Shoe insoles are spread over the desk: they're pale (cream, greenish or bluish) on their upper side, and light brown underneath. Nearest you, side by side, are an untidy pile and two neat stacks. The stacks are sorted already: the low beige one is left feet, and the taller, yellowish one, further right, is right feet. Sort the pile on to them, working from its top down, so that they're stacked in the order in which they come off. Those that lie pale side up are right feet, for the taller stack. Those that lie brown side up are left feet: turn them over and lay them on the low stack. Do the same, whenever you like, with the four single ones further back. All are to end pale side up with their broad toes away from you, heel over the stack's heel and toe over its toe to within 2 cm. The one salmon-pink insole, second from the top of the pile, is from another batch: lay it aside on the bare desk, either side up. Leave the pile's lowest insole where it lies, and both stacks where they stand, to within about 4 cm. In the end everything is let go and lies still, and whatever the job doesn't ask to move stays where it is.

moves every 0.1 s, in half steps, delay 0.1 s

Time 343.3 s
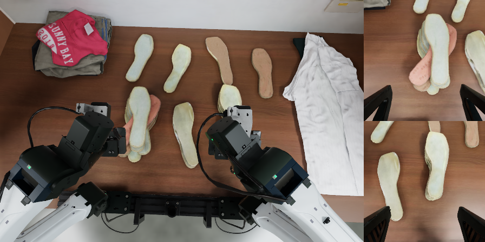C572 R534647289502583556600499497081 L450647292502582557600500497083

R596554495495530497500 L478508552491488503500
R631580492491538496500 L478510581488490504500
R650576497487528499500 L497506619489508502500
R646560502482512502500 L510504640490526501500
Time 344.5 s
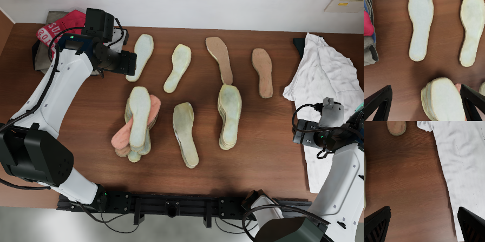C572 R599659295507591540598500482081 L452662359509591540598500479083

R505492518512466500500 L505622644498530499500
R494494513511476502500 L503626621497528501500
R489496510507484504500 L499618571493524500500
R488498507506490506500 L498610537493522500500
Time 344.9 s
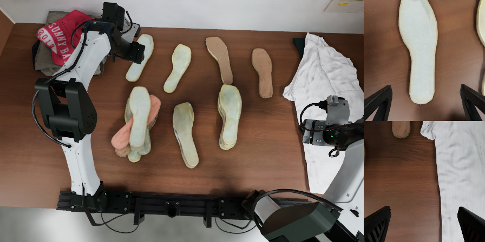C572 R600658296504590543600498494081 L453681378513592536595499469083

R491498506506494506500 L495572526500516500500
R491500506507496507500 L495542530510512499500
R492500505506496506500 L494518524510508499500
R493502503504498505500 L490512508504504498500
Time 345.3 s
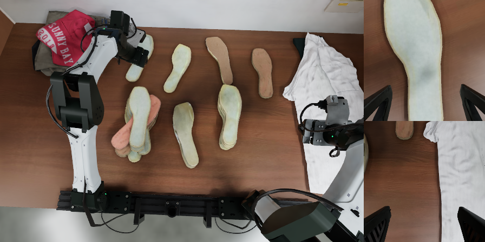C572 R600658297502590544600499497081 L455692383515592536593500462083

R494502501 L489516498
L489516498
R499504497 L488518497
R499504497 L488518497
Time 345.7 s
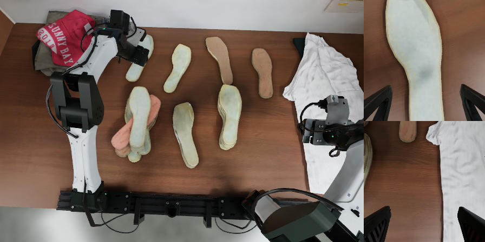C572 R599657297500589546600501498081 L455691384516591538592500462083

R499504497 L489518495
R499504497 L493518493
R499504497 L497516493
R499504497 L502514494
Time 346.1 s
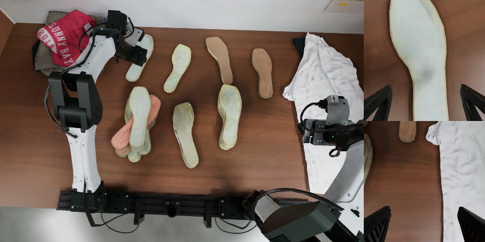C572 R599657297500589546600501497081 L453692385516591538592499461083

R499504497 L500508496
R499504497
R499504497
R498504499
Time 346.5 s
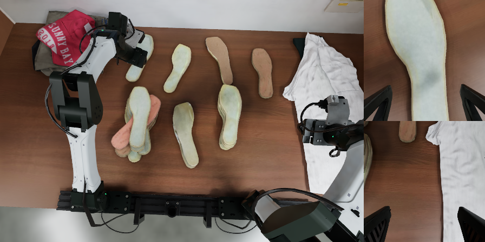C572 R599657297500589546600501497081 L453694384517592536592499461083

R498504499 L502508494499500502500
R498504499 L501516487496500502500
R498504499 L501530479493500503500
L503536481494498501500
L503532492499496502500
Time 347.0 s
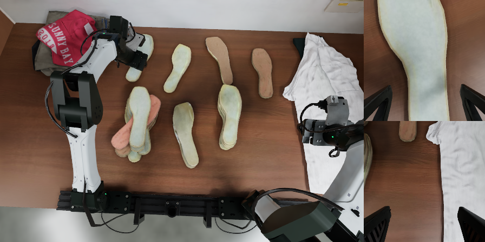C572 R599658297500589546600501497081 L453698381516593534592498461083

L503528502502494501500
L502516508504494500500
L500510507504494500500
L501504503
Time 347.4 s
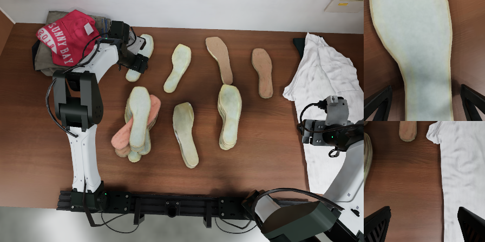C572 R599658297500589546600501497081 L453701382517592537592499461083

L501504498
L500504496499496502495
L499504497499496502495
L500504496497496501490
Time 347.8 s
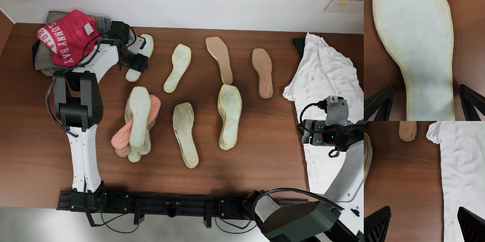C572 R599658297500589546600501497081 L453701383516591538592500462079

L502504494497496501490
L500504496497496501490
L500504496497498501490
L502504494497498501490
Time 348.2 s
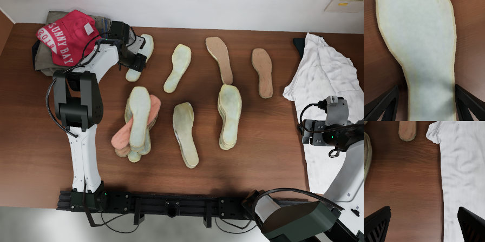C572 R599658297500589546600501497081 L453702383515591538593500463063

L503502495497500501490
L503504495497500501490
L503502495498500499490
L503502495498502499490
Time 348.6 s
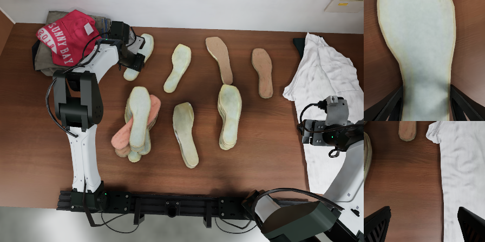C572 R599658297500589546600501497081 L452702383515591538593500464056

L503502495498502499495
L503502495498502499495
L505502496498502499495
L504502498498502499505
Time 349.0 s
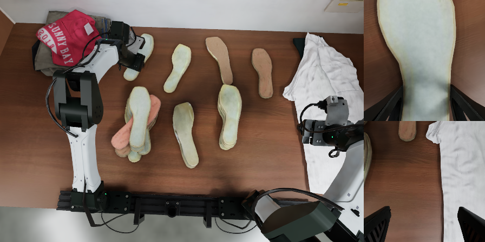C572 R599658297500589546600501497081 L452702383515591538593500464056

L504502498
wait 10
L502492504501500498500
L503482509504500498500
L504458517508500498500
L503432525513498499500
L502394534519498500500
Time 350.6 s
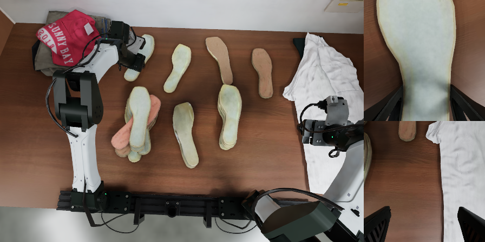C572 R599658297500589546600501497081 L454701381517592535593497463056

L498356547525498502500
L501342539522498502500
L503334528522498502500
L525366490517500504500
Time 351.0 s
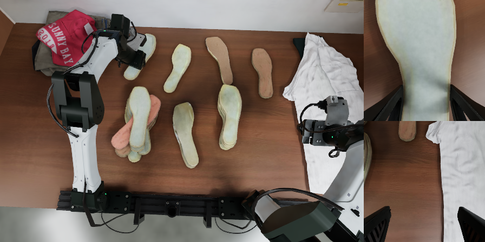C572 R599658297500589546600501497081 L456693379518594528592494461056

L549388460513502506500
L582404443516500505500
L601418436520496506500
L608426444526488505500
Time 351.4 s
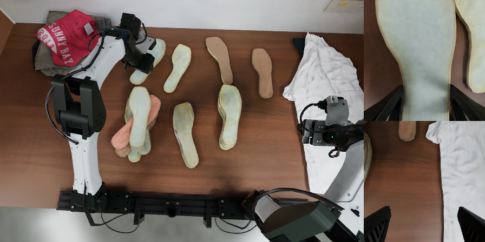C572 R599658297500589546600501497081 L468688368519595523590493456056

L605426449527482506500
L600424455528476504500
L600424460529472502500
L602424461530470498500
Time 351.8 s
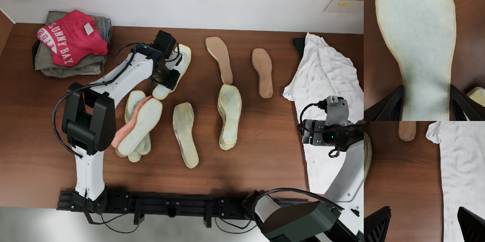C572 R599658297500589546600501497081 L490687351517596523589495455056

L604422460531470496500
L609422461532468495500
L610422462530468493500
L617420463530466491500
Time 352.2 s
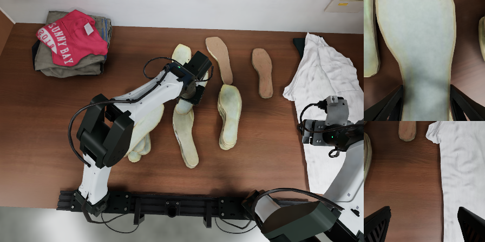C572 R599658297500589546600501497081 L513687333513596526591499459056

L624422471531466489500
L628438471529466488500
L629454467526466489500
L611462472524464489500
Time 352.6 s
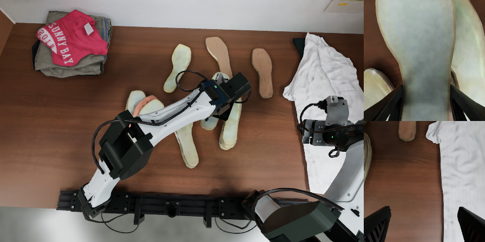C572 R599658297500589546600501497081 L533682321512595530594499465056

L593462477524462489500
L543484492520462499500
L505506503518462505500
L495514523519470500500
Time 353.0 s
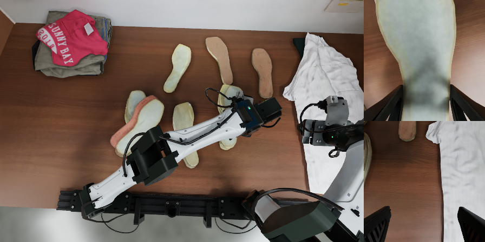C572 R599658297500589546600501497081 L545687307502595530597505476056

L503512540522476492500
L508502546524482489500
L510498544521486490500
L504492541519490493500
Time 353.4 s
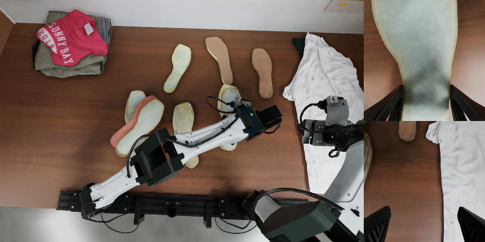C572 R599658297500589546600501497081 L547690308503594533598503482056

L499492538517490496500
L497490534516492498500
L497490534517492496500
L497490534517492496500
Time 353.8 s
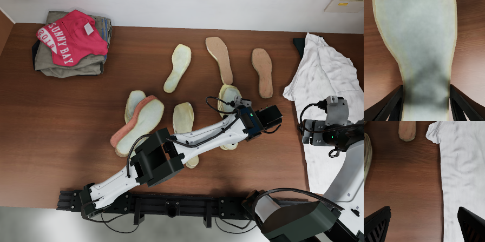C572 R599658297500589546600501497081 L547690309504594534599502483056

L497490534516492498500
L497490534516492498500
L497490534514492497500
L497490534514492497500
L497490534514492497500
L497490534514492497500
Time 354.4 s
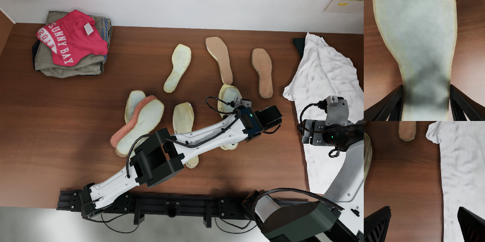C572 R599658297500589546600501497081 L547690309505594535599501483056

L495490533513492499500
L493492526510494499500
L492492523509494501500
L492494516506496502500
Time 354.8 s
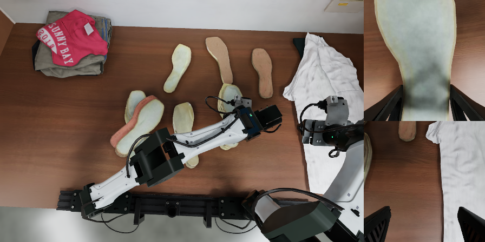C572 R599658297500589546600501497081 L548690311505592538599500485056

L495494511
L498494506
L502496501
L504496498
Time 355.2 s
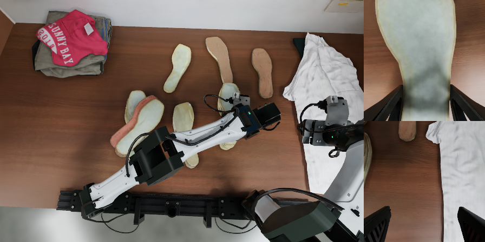C572 R599658297500589546600501497081 L547689313504591541599502487056

L503496495
L505496496
L505496496
L505496496
L505496496
L505496496
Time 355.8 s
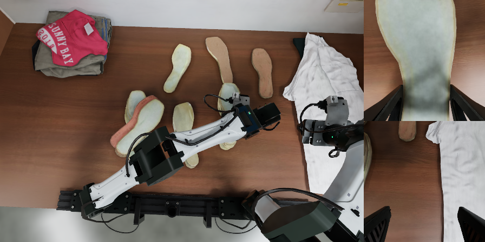C572 R599658297500589546600501497081 L546689313503591541599502487056

L505496496
L508492498499502497525
L512488500500502496525
L519468503503502492514
L524452506505502489500
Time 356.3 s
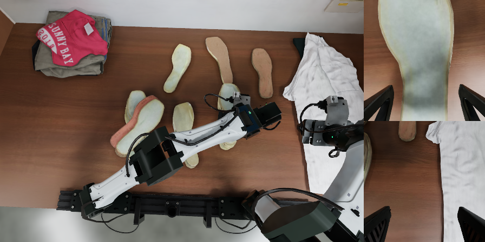C572 R599658297500589546600501497081 L547688314504591541599501488079

L514426516505500489500
L495408526504498491500
L447412545498496499500
L404420564496496507500
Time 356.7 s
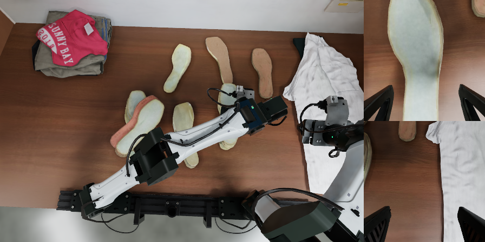C572 R599658297500589546600501497081 L547679315505591542599500488079

L375436586494502506500
L370438597496512500500
L378464597495522497500
L385496593493530500500
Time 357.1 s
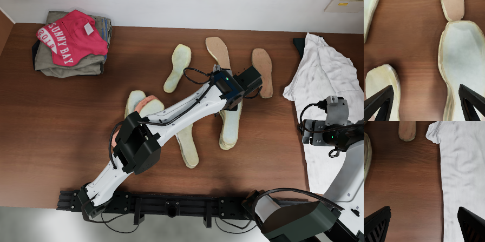C572 R599658297500589546600501497081 L527675331498592539600505492079

L391542584490534501500
L394572579487536501500
L404574590493538496500
L419568607502540489500
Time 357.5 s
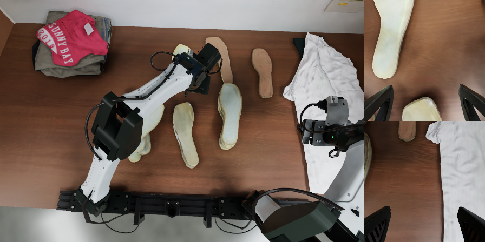C572 R599658297500589546600501497081 L507684350501594535599505484079

L439556601507544490500
L451558583503546495500
L478542541497546498500
L503514521498546496500
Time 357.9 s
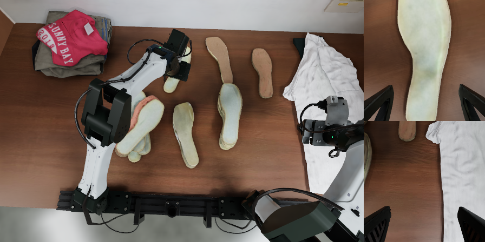C572 R599658297500589546600501497081 L493693368509592538596503471079

L518488512503534492500
L522480507504524493500
L521484501503516492500
L517484504503510492500
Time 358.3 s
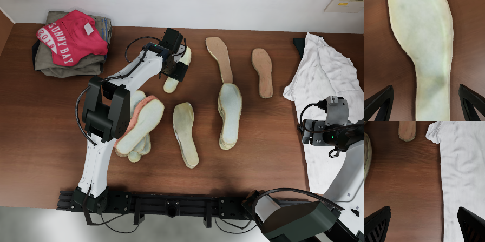C572 R599658297500589546600501497081 L492695370514593535591502458079

L517486504503508492500
L514486504503508492500
L512486503503506495500
L508486505503504495500
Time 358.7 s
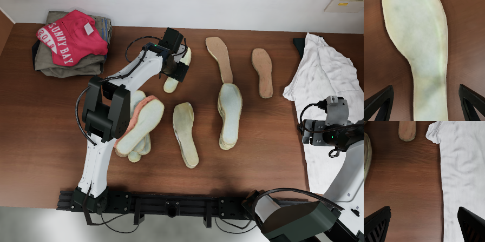C572 R599658297500589546600501497081 L493695369516592535590501456079

L506488506
L504490505
L501492503
L499494502
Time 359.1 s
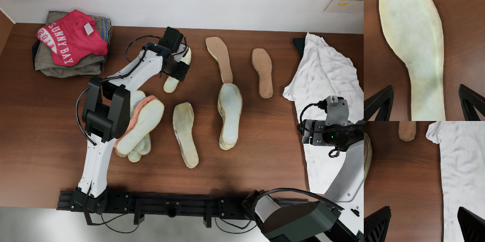C572 R599658297500589546600501497081 L494695370519592535589499454079

L499494502
L497494501
L497494501
L497494501
L497494501
L497494501
L497494501
L498494499
L497496501
L496502495499498502500
L497510491496498502500
L494528487495498504500
L493544481495496504500
L494552484495496504500
L494552487495494504500
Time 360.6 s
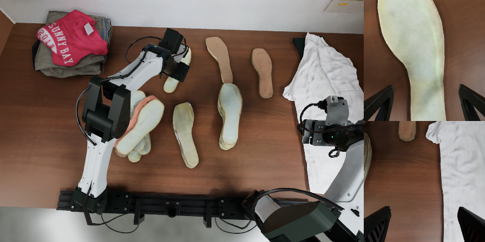C572 R599658297500589546600501497081 L494697369519592535589499454079

L499540494499494502500
L498540492496496502500
L496540488493496503500
L496538488493496503500
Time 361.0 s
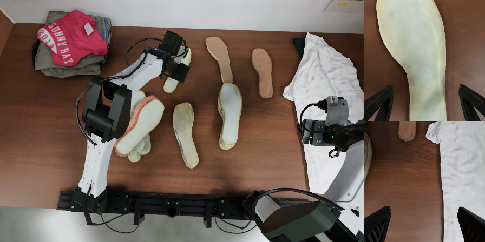C572 R599658297500589546600501497081 L495697371520590538589499455079

L495538485492496505495
L494540484492496505495
L494540484492498505490
L495540482491498506490
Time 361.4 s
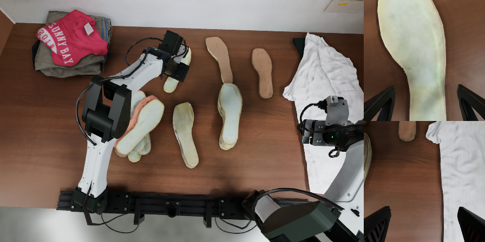C572 R599658297500589546600501497081 L495698371520590539589499455074

L495534485492498505490
L498530489495498504490
L497530491493498503490
L497524493495500504490
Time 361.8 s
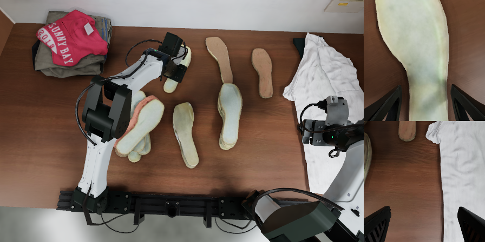C572 R599658297500589546600501497081 L494700370519591537590499457057

L499516497496500502490
L500504500499500502490
L500504500500500500490
L500504500500500500495
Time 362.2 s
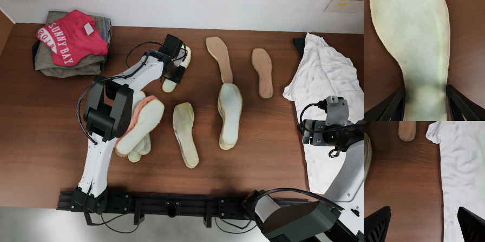C572 R599658297500589546600501497081 L494702370518591536590499457052

L500504500499500502495
L500504500499500502495
L500502500500500500505
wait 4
L501494503
L503484507503500499500
L506458513507500497500
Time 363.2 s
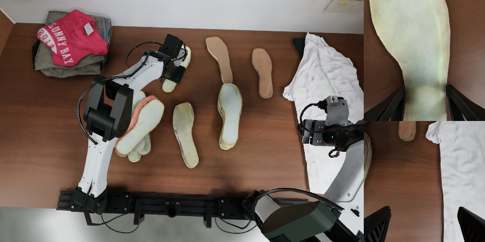C572 R599658297500589546600501497081 L494702370518591536590500457052

L509434520510500495500
L513394528513500494500
L518356535518500490500
L524338525518502490500
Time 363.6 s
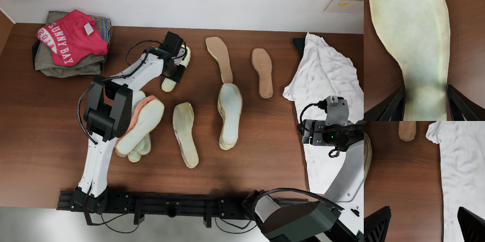C572 R599658297500589546600501497081 L494696370516592535590500457052

L526338505514504493500
L541364462508506495500
L562382430505508496500
L594396406509506494500
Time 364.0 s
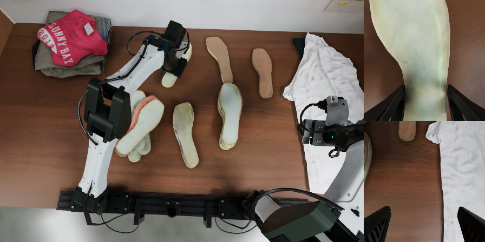C572 R599658297500589546600501497081 L497687365514594530589501455052

L613410392511500490500
L618420391514492490500
L617426397515484488500
L612424404516478486500
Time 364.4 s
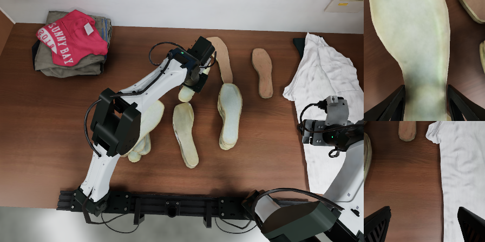C572 R599658297500589546600501497081 L514685347513595529588502452052

L611422405517476485500
L613422406516474482500
L619420408517472480500
L610432419515470481500
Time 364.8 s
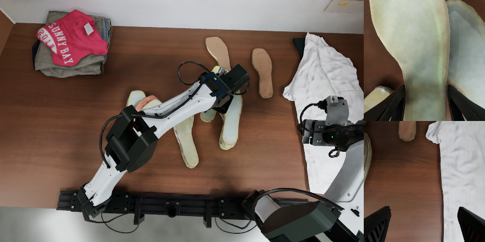C572 R599658297500589546600501497081 L536680326513593535591503459052

L593460422510466485500
L543502437504466498500
L505524451500466504500
L494526477502472501500
